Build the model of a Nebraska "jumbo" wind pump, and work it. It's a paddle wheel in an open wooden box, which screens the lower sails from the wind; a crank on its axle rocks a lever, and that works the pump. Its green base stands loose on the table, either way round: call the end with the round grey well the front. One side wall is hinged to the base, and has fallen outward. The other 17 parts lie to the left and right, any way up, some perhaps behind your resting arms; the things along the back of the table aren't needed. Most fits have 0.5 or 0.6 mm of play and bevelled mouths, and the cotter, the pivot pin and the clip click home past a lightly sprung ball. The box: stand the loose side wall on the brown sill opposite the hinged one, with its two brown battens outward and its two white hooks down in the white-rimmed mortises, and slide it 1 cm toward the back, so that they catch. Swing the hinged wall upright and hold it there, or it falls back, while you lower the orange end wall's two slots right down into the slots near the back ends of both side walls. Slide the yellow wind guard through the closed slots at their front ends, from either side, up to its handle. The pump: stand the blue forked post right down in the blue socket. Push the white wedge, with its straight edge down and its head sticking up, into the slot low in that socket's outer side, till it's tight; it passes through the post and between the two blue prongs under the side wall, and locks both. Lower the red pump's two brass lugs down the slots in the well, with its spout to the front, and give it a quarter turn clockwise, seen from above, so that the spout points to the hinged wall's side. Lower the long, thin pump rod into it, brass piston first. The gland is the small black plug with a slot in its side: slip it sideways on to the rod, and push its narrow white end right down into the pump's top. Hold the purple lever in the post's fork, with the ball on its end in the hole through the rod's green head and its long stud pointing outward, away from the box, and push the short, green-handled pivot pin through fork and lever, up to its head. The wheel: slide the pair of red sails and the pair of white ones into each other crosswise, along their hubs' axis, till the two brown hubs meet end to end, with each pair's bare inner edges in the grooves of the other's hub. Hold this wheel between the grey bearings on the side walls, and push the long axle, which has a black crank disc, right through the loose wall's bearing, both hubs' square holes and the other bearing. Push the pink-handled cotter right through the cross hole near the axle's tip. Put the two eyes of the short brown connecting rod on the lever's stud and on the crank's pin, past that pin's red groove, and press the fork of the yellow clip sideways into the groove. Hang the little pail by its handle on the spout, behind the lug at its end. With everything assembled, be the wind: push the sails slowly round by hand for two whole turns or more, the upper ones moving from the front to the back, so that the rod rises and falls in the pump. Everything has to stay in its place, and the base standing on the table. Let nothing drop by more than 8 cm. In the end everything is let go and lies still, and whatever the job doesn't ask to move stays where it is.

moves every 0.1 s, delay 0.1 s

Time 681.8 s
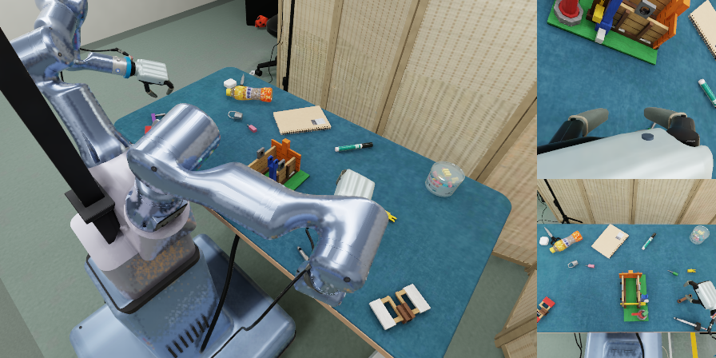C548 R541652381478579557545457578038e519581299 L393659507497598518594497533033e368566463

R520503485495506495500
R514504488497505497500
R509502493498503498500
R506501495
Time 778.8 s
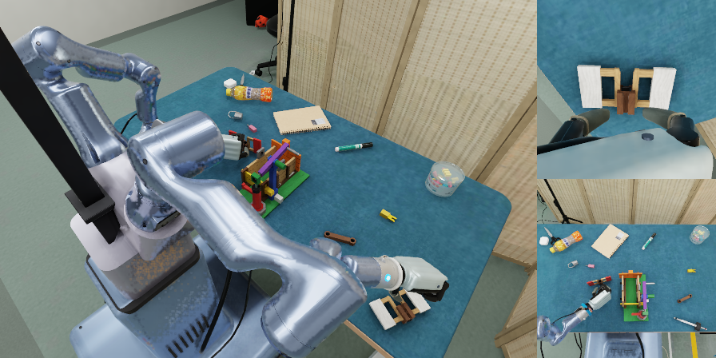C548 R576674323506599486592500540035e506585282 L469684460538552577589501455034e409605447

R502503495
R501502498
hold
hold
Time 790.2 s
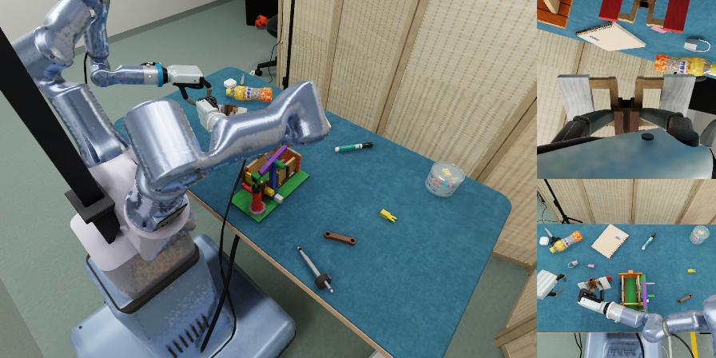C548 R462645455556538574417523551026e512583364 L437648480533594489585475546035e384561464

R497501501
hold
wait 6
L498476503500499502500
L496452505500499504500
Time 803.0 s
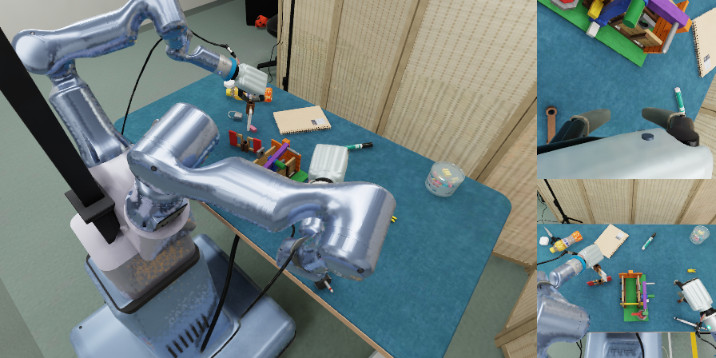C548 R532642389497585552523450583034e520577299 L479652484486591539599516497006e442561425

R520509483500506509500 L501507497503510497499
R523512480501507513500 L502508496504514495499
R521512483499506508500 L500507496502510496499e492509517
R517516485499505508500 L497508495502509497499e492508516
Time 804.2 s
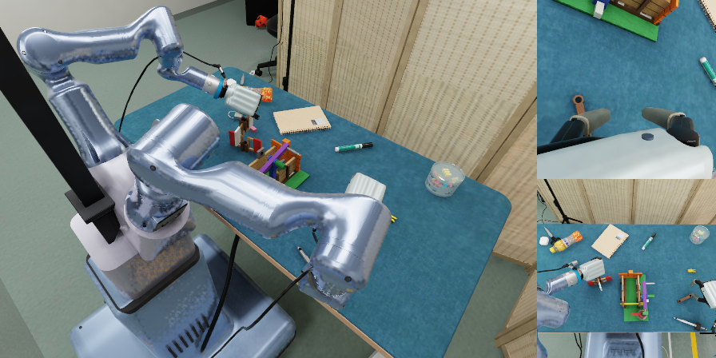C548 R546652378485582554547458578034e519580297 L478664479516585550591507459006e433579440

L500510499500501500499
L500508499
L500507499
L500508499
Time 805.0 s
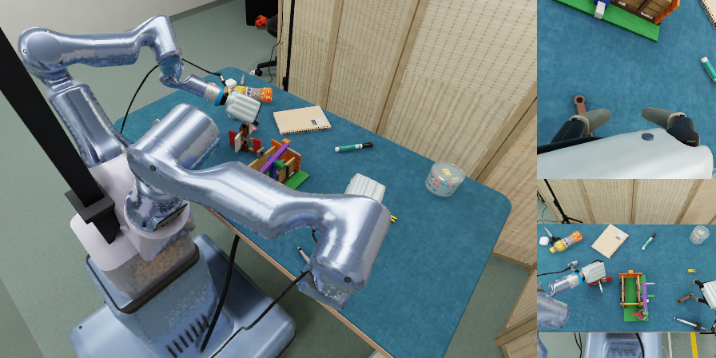C548 R546652377484583554547458578034e519580297 L478669478517585550590507458006e431584441

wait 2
L500501500498501498499
L500503500497502497499
L498505500495502497499
L498505499495502497499
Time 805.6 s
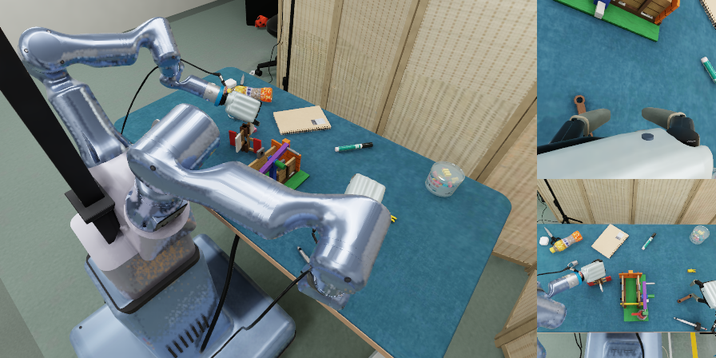C548 R546653377484583554547458578034e519580297 L478670478522586545590501456006e428586443

L498503500498501498499
L498502500
hold
hold
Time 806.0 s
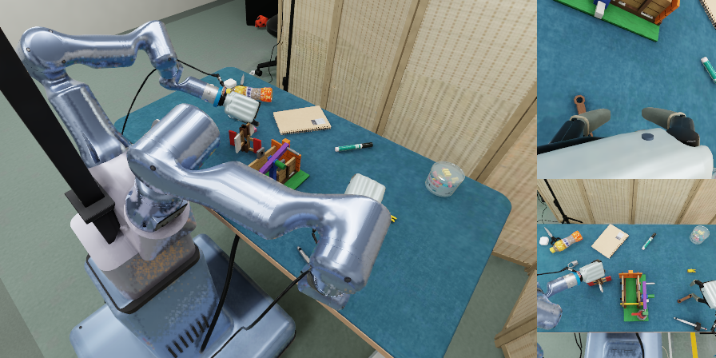C548 R546653377484583554547458578034e519580297 L478671479523587544590499456006e426588444

hold
L499501499
L499502499499500501499
L499502499
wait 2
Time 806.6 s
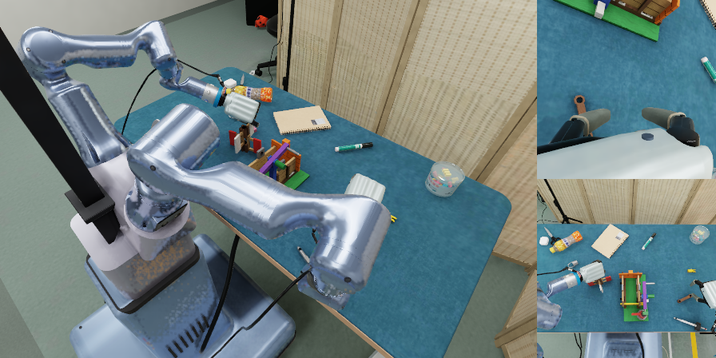C548 R546653377484583554547458578034e519580297 L478671478522587544590499455006e426588445

hold
L500500501
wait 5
L500502501
L500504501
L500506500
L500506499
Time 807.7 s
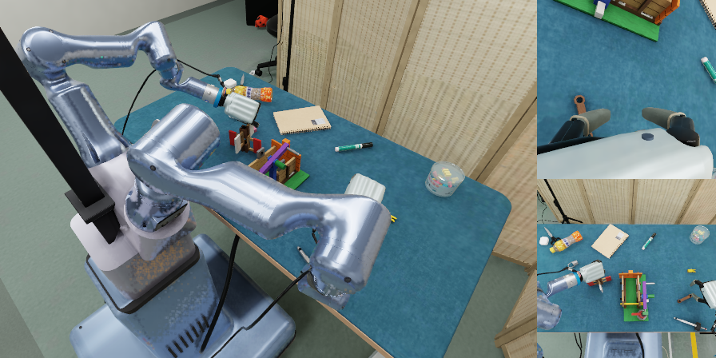C548 R546653377484583554547458578034e519580297 L478672479522587544589500455006e425589445

L500504499
hold
hold
hold
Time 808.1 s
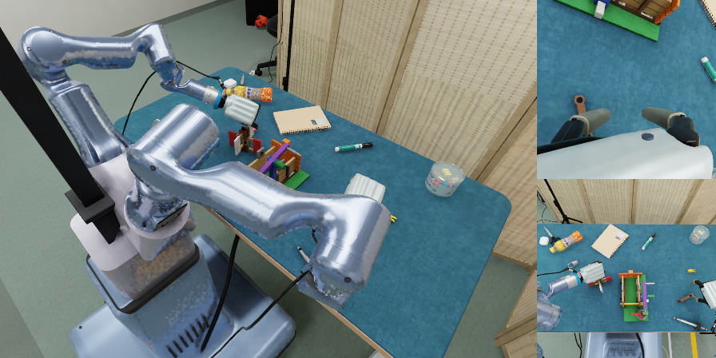C548 R546653377484583554547458578034e519580297 L478674479522587544589500455006e425590445

L501505500
L501509500
L500508500
L500507500
L500507500
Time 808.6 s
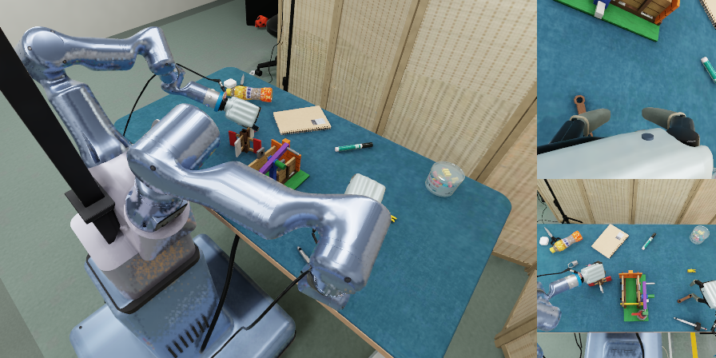C548 R546653377484583554547458578034e519580297 L478677479522587544589500455006e423592445

L499508499
L500505499
L500505500
L501506500
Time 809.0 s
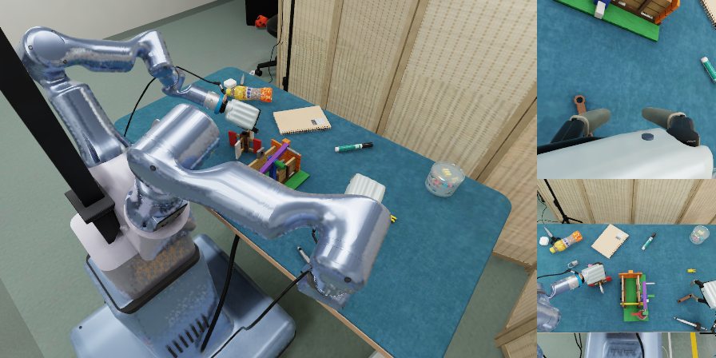C548 R546653377484583554547458578034e519580297 L478679479522587544589500455006e422594445

L500506500
L500503500
hold
hold
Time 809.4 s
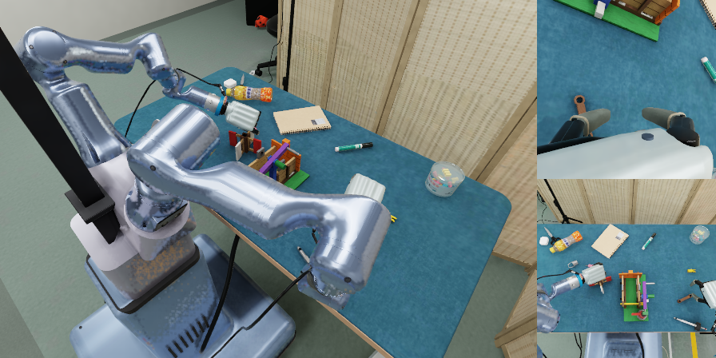C548 R546653377484583554547458578034e519580297 L478680479522587544589500455006e421595445

hold
L500502500
L500503500
L499503500
L498503499
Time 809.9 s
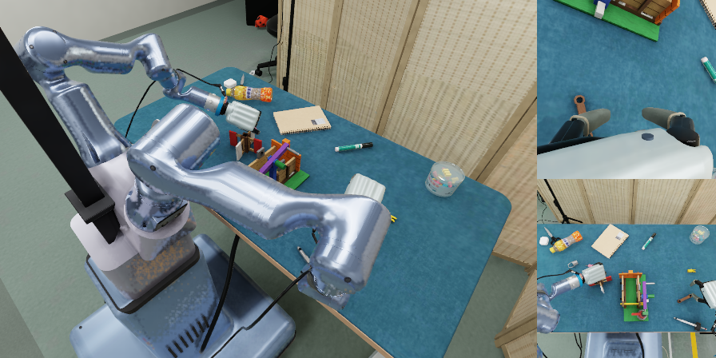C548 R546653377484583554547458578034e519580297 L478680479523587544589499455006e421596445

L498503499
L498503499
L499503499
L498503499
L498502499
L498502499
L499502499
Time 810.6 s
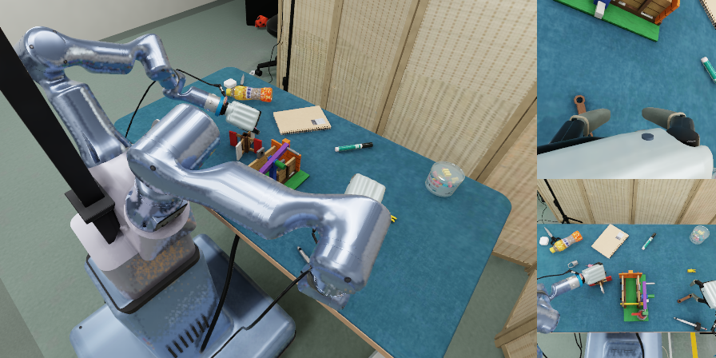C548 R546653377484583554547458578034e519580297 L478680479523587544590499456006e421596445

L499502499
L499502499
L499502499
L499502499
L499501500
L500500500
L500500500500500500518
L500500500500500500518
L500500500500500500511
L502497501
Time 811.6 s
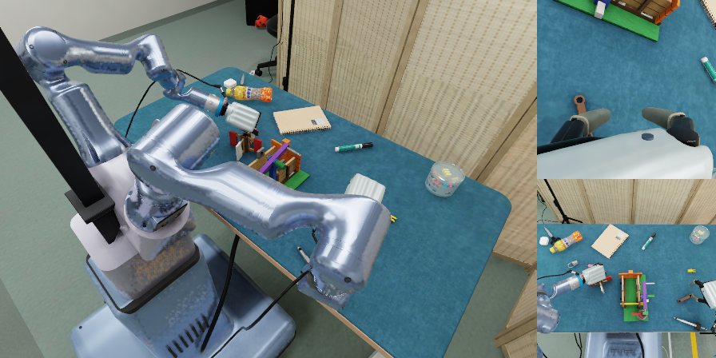C548 R546653377484583554547458578034e519580297 L478681479522587544590500456014e421596445

L502497501
L502497501
L502497501
L499489496
L496481492
L498476489
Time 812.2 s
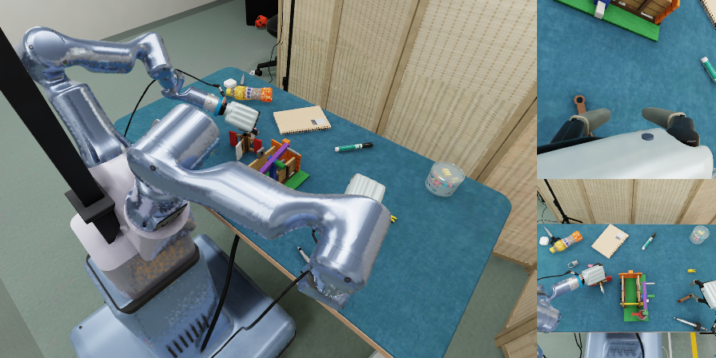C548 R546653377484583554547458578034e519580297 L476677476522587544590500456015e424592444

L498475490
L500484494
L501493498
hold
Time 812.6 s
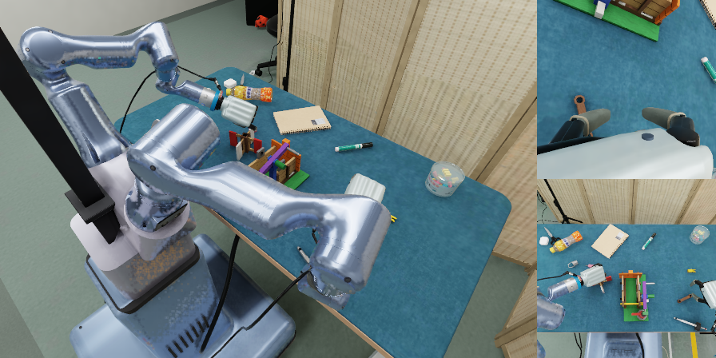C548 R546653377484583554547458578034e518580297 L476672474522587544590499456015e428588443

hold
L502499500
L502499500
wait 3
Re492503488
Re484508476
Re479511472
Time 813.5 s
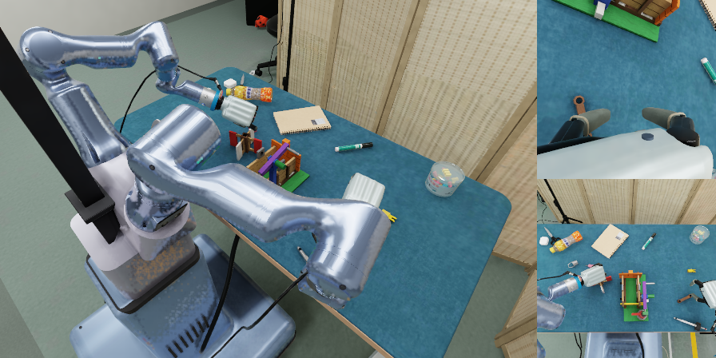C548 R546653378484583554547458578034e516582293 L476672474522587544590499456015e428588443

R501500498e476514473
R501501497e472517473
R502504495e475515477
R505502494
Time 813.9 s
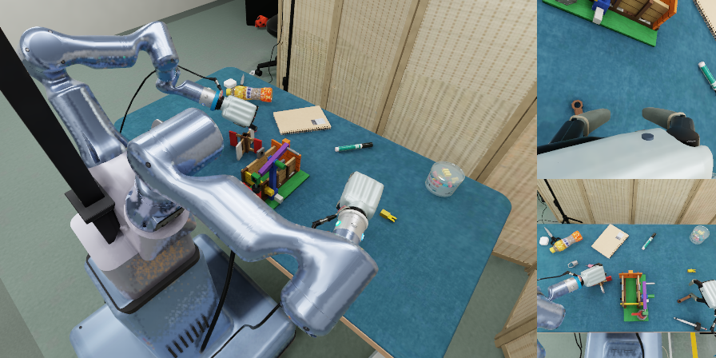C548 R545652379483582555547458578034e510585286 L476672474522587544590499456015e428588443

R505501495
R504500496
R503500497
R503499499
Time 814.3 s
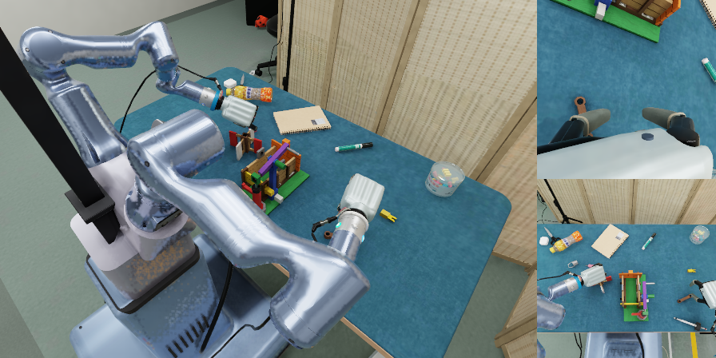C548 R546653377484583554547458578034e507587284 L476672474522587544590499456015e428588443

hold
hold
hold
hold
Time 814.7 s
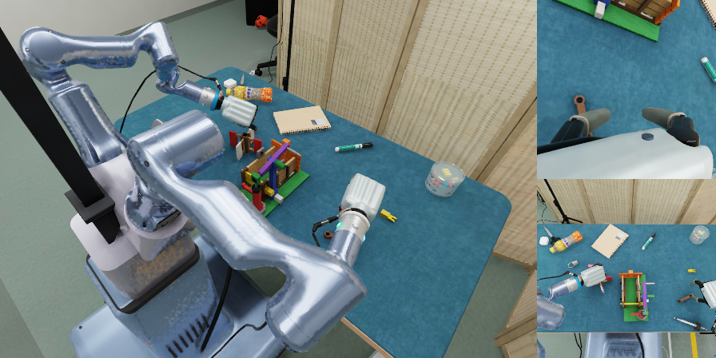C548 R546652377484583554547458578034e506587283 L476672474522587544590499456015e428588443

hold
R496507487501503506506
R492514474502507511506
R493515474501506509505
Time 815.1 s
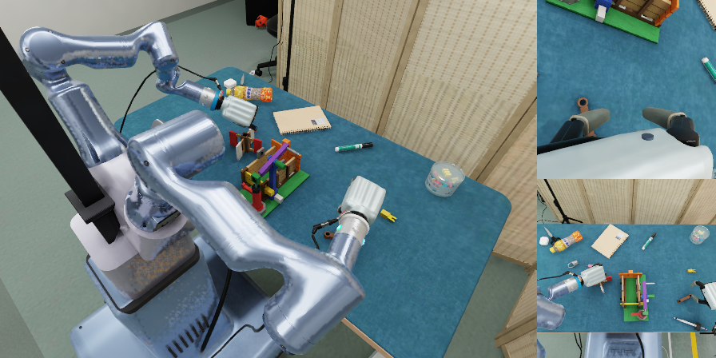C548 R544656371479580556555462574036e504588282 L476672474522587544590499456015e428588443

R494513476501506510508
R493513473502507511508
R494513475501506509505
R494513475501507509508
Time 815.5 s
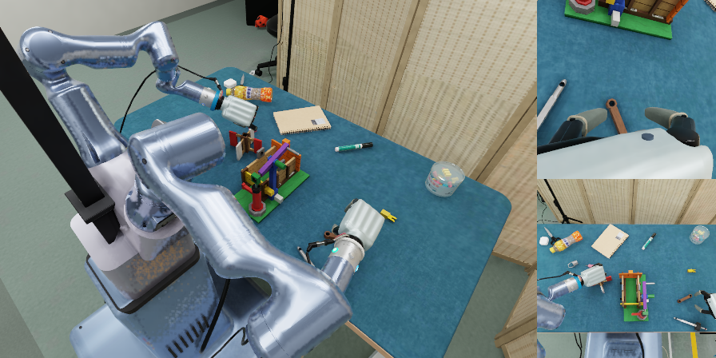C548 R542661362474576559565469569041e501588279 L476672474522587544590499456015e428588443

R492514473502508512508
R493514475501506510505
R494513475501506509507
R492513473502507511507
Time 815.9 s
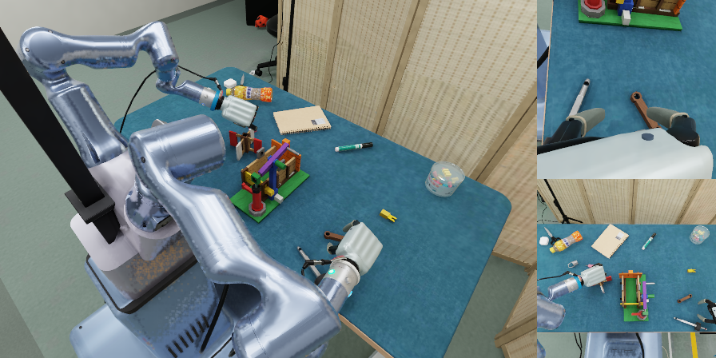C548 R539665353469570564575477562047e497589276 L476672474522587544590499456015e428588443

R492514475501506509506
R494513477501506509500
R493512477502506510500
R493513476501505509500
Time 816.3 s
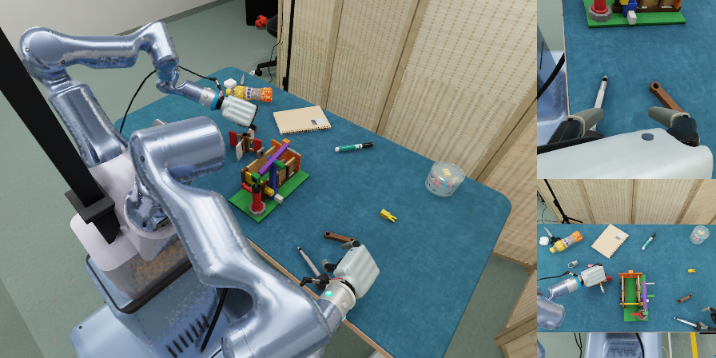C548 R536672341464563569584490553049e495589275 L476672474522587544590499456015e428588443

R496507487500503504500
R497506490500502503500
R496505490501503505500
R496507488500503505500
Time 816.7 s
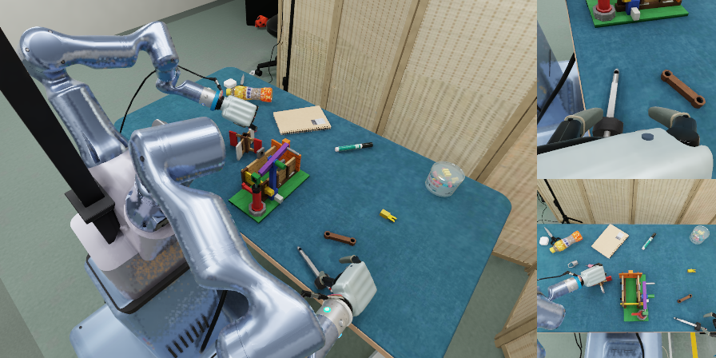C548 R535674337463560571586494550049e493590274 L476672474522587544590499456015e428588443

R497505491501502504500
R498504492500502502500
R498503494500501502500
R498503494501501503500
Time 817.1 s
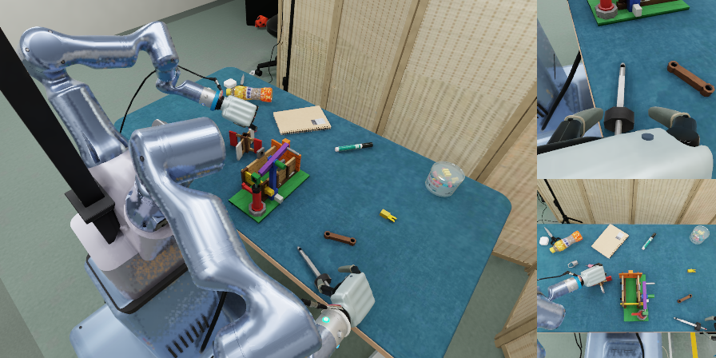C548 R534676333462558572588499547049e493591274 L476672474522587544590499456015e428588443

R498503494500501502500
R497503496500501502500
R498501498
hold
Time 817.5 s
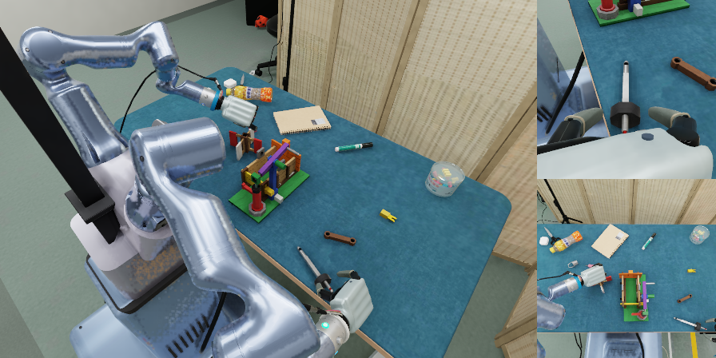C548 R533677332462557573589501546049e492591274 L476672474522587544590499456015e428588443

hold
hold
R500509501
R499516502
R498517504
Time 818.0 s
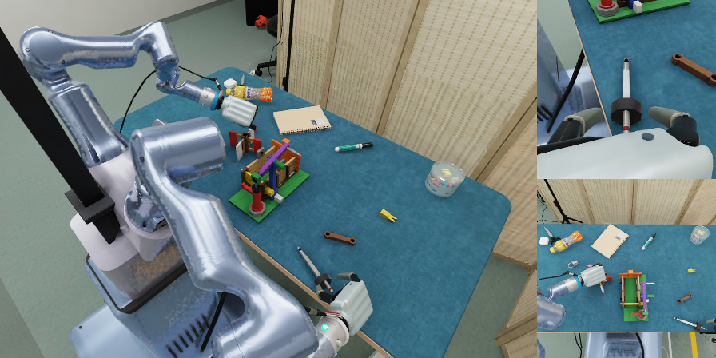C548 R533682331462557573589501545049e492594275 L476672474522587544590499456015e428588443

R499511505
R499508506501499499500
R498507506
R497506506
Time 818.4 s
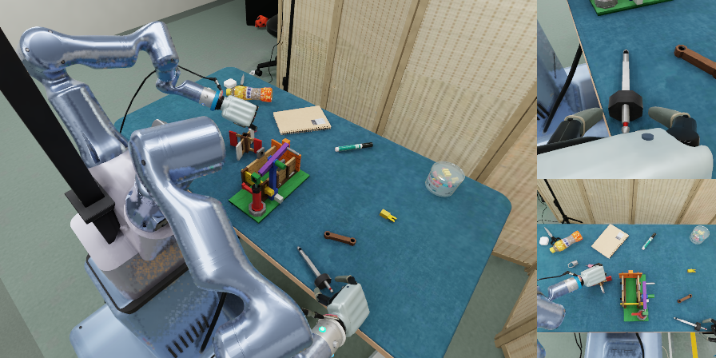C548 R533685333462557573589501546049e491598277 L476672474522587544590499456015e428588443

R497505506
R498505506
R498506506
R499505504
